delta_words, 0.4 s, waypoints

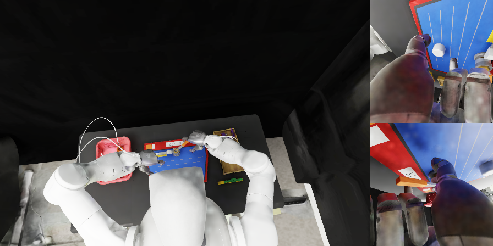R 13 1247 440, -33 94 2, 54 21 -82, 57, tips -56 -61 199, -53 -130 199, -26 -77 96, -8 -80 90, 10 -87 79. L -175 1187 284, 11 99 -12, 69 1 73, 57, tips -54 63 196, -52 129 197, -25 79 99, -6 81 93, 14 87 83. Camera 1295, -1 90 43, 100 1 0

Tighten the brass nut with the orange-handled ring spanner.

R right 30 near 37 tipaway 0 open 3t500500500i500500500 L right 0 tipaway 0 open 2t500501500i500500500
